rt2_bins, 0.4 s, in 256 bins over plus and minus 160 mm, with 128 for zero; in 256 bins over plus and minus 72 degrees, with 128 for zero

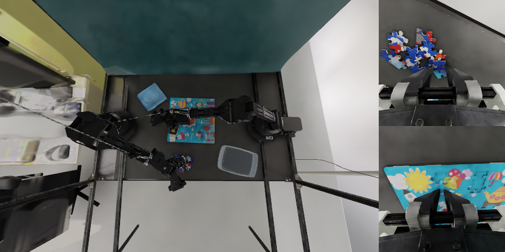R 11 92 21, 0 -2 -100, 100 -4 0, 4. L -228 102 17, 0 1 -100, -36 93 1, 26. Camera -156 -10 807, 20 2 -98, 0 -100 -2

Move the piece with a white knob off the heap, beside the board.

0 128 128 128 128 128 128 245 130 126 143 128 128 128 182
